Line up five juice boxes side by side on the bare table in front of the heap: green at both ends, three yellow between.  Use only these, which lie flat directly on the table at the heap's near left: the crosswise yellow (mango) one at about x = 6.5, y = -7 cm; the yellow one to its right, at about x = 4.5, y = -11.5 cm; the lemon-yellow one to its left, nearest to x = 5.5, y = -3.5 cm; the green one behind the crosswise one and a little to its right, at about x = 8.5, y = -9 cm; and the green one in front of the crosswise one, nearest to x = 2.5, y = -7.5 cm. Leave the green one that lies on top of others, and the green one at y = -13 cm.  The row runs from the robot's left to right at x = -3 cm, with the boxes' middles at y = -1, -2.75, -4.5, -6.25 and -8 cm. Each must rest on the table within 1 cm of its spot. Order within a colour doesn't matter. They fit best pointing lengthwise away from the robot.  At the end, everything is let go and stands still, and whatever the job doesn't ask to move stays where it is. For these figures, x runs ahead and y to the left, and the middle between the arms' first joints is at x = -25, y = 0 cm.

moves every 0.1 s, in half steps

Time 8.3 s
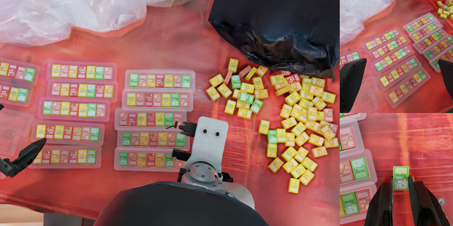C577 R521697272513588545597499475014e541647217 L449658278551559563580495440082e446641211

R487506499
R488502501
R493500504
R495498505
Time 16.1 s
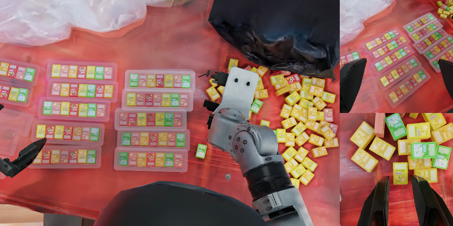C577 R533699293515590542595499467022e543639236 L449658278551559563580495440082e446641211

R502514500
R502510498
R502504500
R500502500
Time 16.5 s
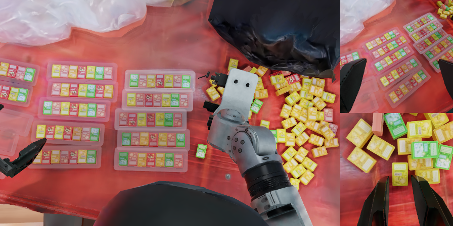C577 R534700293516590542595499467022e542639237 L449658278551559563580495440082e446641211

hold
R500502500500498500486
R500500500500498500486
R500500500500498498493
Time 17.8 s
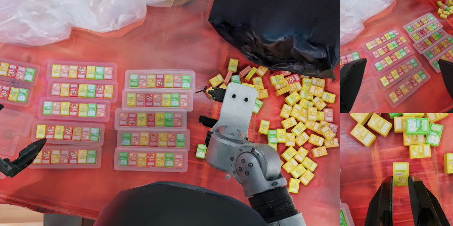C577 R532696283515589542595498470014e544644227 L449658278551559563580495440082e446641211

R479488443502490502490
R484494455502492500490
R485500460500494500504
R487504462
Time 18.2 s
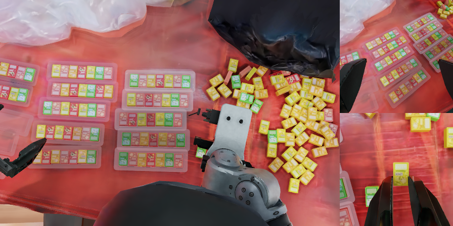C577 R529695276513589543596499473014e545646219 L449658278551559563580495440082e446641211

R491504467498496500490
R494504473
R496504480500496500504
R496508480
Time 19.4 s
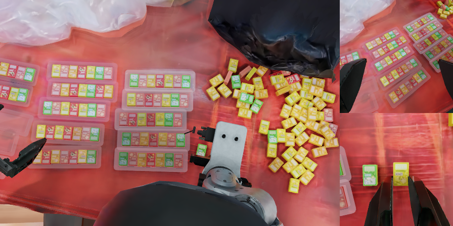C577 R528697270512589544597499476014e546647214 L449658278551559563580495440082e446641211

R496504493498500500490
R498504492
R498504490498500500504
R496504491
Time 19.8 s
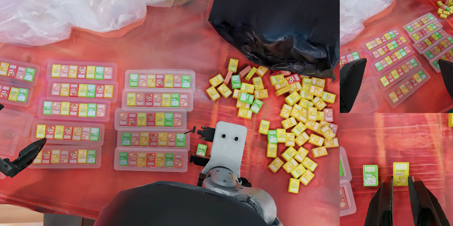C577 R528696270512589544597499475014e546647214 L449658278551559563580495440082e446641211

R496504493498498500490
R498506490
R498506490498498500504
R498506492
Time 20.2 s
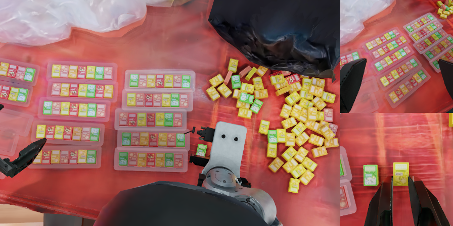C577 R528697270512589544597499476014e546647214 L449658278551559563580495440082e446641211

R500510492498500500490
R504516489
R504520489496498501504
R503520487
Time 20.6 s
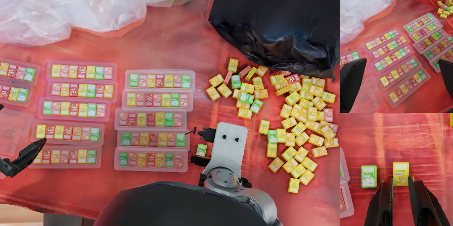C577 R528698270512589544597499476015e546647214 L449658278551559563580495440082e446641211

R501518487496498499490
R500514492
R500512492
R500508492
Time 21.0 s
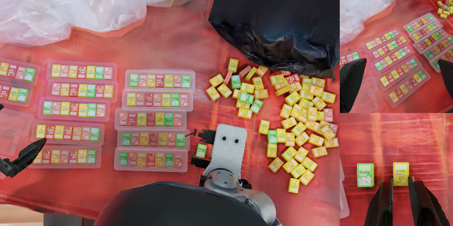C577 R529700269512589544597499476014e546647214 L449658278551559563580495440082e446641211

R498506492
R498504492
R500506492
R498506492
R498506492
R500506492
R500504492
R498504492
R498504492
R498504492
R498504492
R498504492498498500517
R498504492498498500517
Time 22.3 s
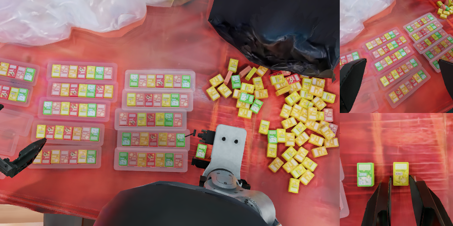C577 R528700269512589544597499477023e546647213 L449658278551559563580495440082e446641211

R499504494498500500513
R501504494
R501504494
R499504496
R501502496
R501492496
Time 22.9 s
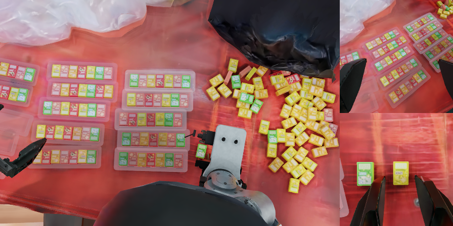C577 R528700269512589544597498477031e546646214 L449658278551559563580495440082e446641211

R499478496
R512466516496502501500
R520462534492502502500
R530472553489502505500
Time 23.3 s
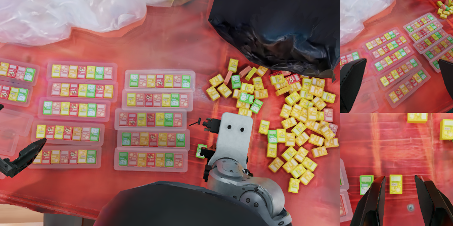C577 R531693274513589543597498477031e547646218 L449658278551559563580495440082e446641211

R533486554487504505500
R533498546485504505500
R531504538487504505500
R524508532489504505500
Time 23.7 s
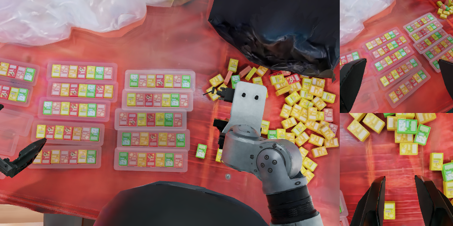C577 R536691284511592538597498476031e549642229 L449658278551559563580495440082e446641211

R520510526491504504500
R519508520492504502500
R517506519
R513504513
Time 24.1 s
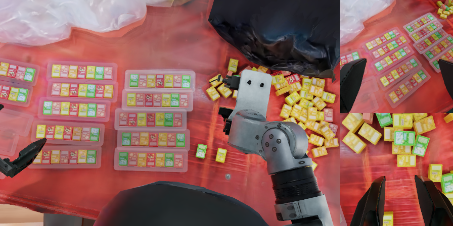C577 R538693287510594534597499475031e549639235 L449658278551559563580495440082e446641211

R513506511
R513508513498502500500
R514508515
R513510513
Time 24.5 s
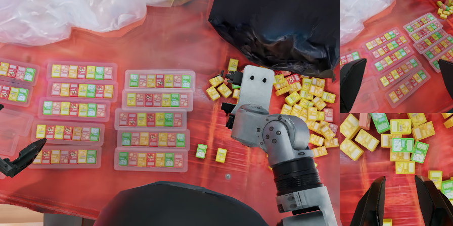C577 R539694289509594532597499475031e549638237 L449658278551559563580495440082e446641211

R510506510
R508502506
R505498505
R505498505
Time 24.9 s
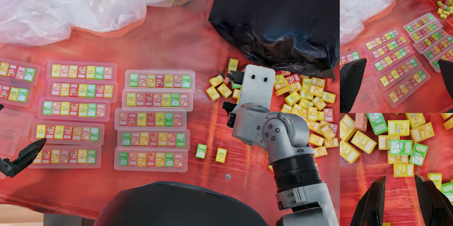C577 R539695290509594532597499474031e549637238 L449658278551559563580495440082e446641211

R505498505
R505496505
R505496505
R505496505
R505496505
R505496505
R505496505
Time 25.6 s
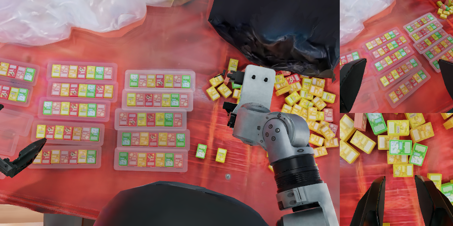C577 R540695290509594532597499474031e549637238 L449658278551559563580495440082e446641211

R503496505
R503498503
hold
hold
R504508501
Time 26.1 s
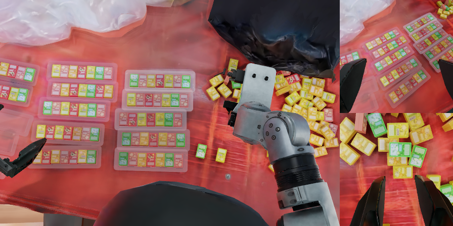C577 R540695290510594532597499474031e549637238 L449658278551559563580495440082e446641211

R506514501
R506516501498498500500
R504514499
R506516499
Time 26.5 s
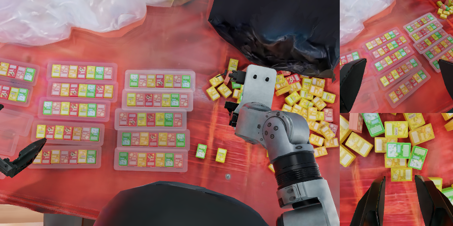C577 R540698290509594532597500475031e549636239 L449658278551559563580495440082e446641211

R504516499
R502514500500498498500
R500514500
R498508500
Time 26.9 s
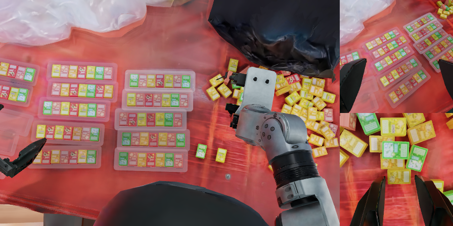C577 R541700290509594532597499475031e549636239 L449658278551559563580495440082e446641211

R498504500
hold
hold
hold
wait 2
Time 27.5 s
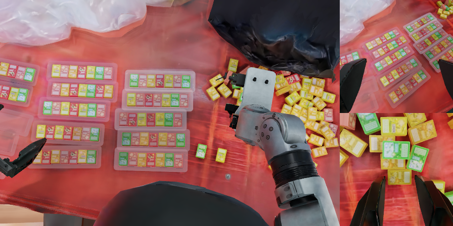C577 R541700290509594532597499475031e548636240 L449658278551559563580495440082e446641211

hold
hold
R500500500500498500484
R500500500500498500484
R500500500500500500491
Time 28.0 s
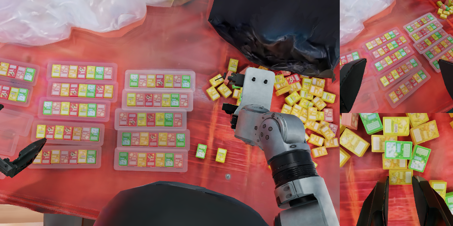C577 R541700290509594532597499476023e548636240 L449658278551559563580495440082e446641211

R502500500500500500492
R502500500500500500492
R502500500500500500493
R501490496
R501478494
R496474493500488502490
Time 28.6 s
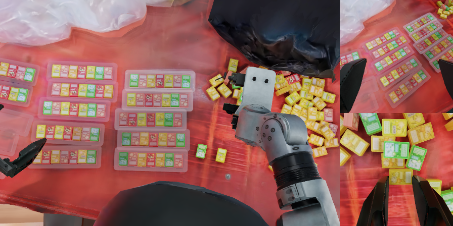C577 R541698290509594533597498478023e550636239 L449658278551559563580495440082e446641211

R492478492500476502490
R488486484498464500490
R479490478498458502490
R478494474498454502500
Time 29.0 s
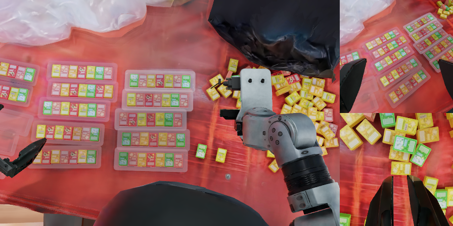C577 R539695288502594534600499498013e553636238 L449658278551559563580495440082e446641211

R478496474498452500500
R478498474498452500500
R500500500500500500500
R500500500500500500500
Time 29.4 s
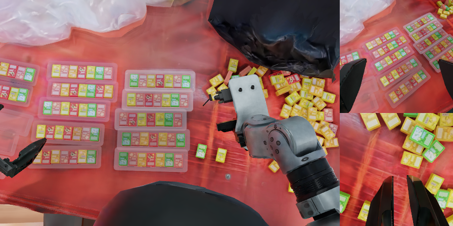C577 R537694286496594534599498516013e556635237 L449658278551559563580495440082e446641211

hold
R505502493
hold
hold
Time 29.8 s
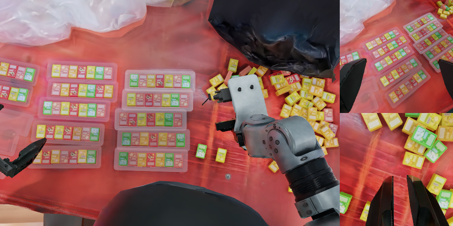C577 R537695285496594533599499517013e556635237 L449658278551559563580495440082e446641211

hold
R506498507500512500500e496502501
R517496521502534502500e485504505
R526498525500554500500e477506507
R520500518498552502500e477506507
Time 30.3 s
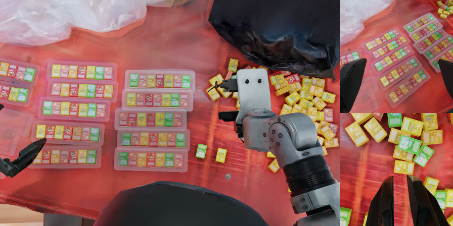C577 R539694289503594534600498498013e554636238 L449658278551559563580495440082e446641211

R513502505497532503500e487502505
R507500505498514502500
hold
hold
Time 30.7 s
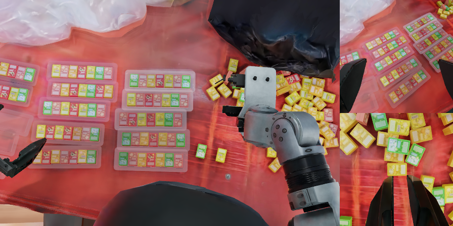C577 R541695289505594533599499488013e553636238 L449658278551559563580495440082e446641211

R496498501
R496498501
hold
hold
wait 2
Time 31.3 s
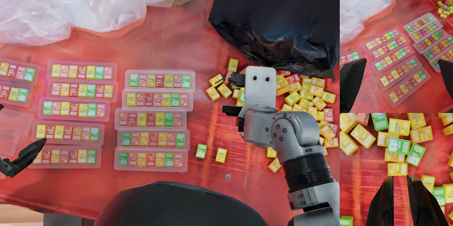C577 R541694289505594533599499487013e552636238 L449658278551559563580495440082e446641211

R497502503500500500518
R497506505500500500518
R499512506500500498510
R501516504
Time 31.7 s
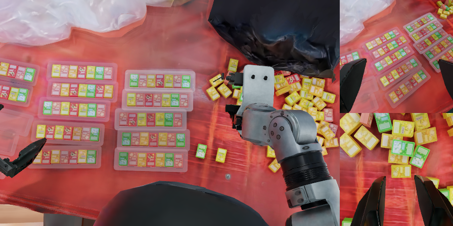C577 R540695290504594532599500487030e552635239 L449658278551559563580495440082e446641211

R503518503
R503520503
R502516502
R504514501
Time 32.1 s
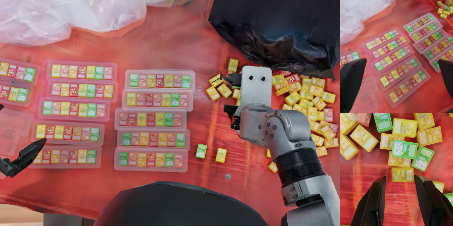C577 R540698290505595532599500487030e550635240 L449658278551559563580495440082e446641211

R504514501
R502514502
R502512500
R504506499
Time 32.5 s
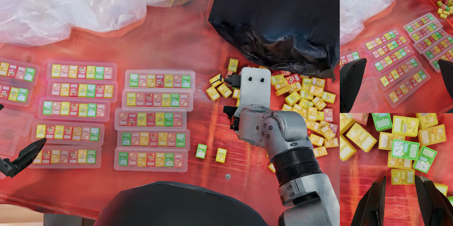C577 R540700290505595532599500487030e550635240 L449658278551559563580495440082e446641211

R504504501
R502502500
R504502499
hold
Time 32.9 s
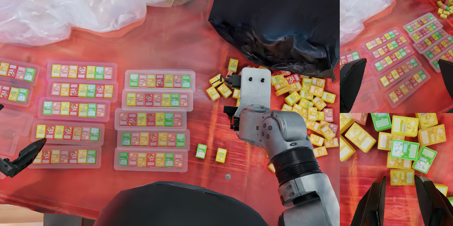C577 R540700290505595532599500487030e550635240 L449658278551559563580495440082e446641211

hold
R502500500502498500483
R502500500502498500483
R502502500500500500491
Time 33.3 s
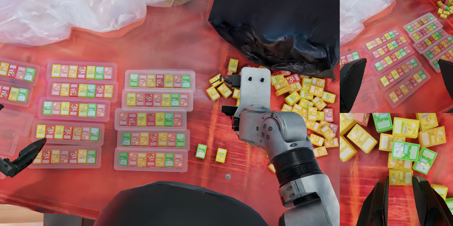C577 R540700291504594533599500488023e550635240 L449658278551559563580495440082e446641211

R503504497500500498491
R503504497498500498491
hold
hold
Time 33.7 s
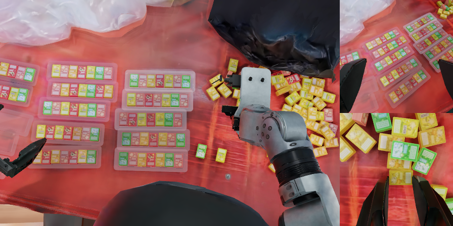C577 R540700290505594533599500487023e550635240 L449658278551559563580495440082e446641211

hold
hold
R501490496
R500478492
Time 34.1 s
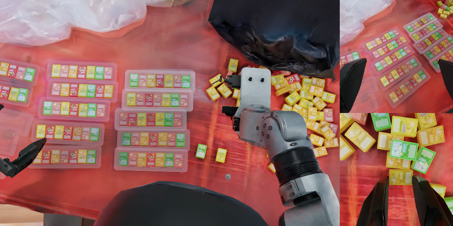C577 R540699290506594532599498488023e550635240 L449658278551559563580495440082e446641211

R494474493500488502490
R490478492500476502490
R487484487500464502490
R480486482500456502490
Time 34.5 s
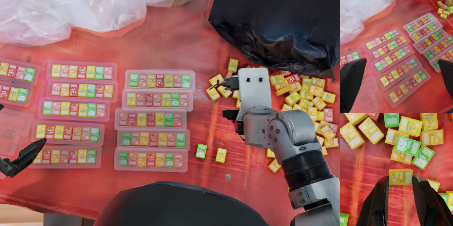C577 R539696289500594533600499503023e554634239 L449658278551559563580495440082e446641211

R481490478500452500490
R478494474500452500490
R478494474500452500490
R476494477500452502490
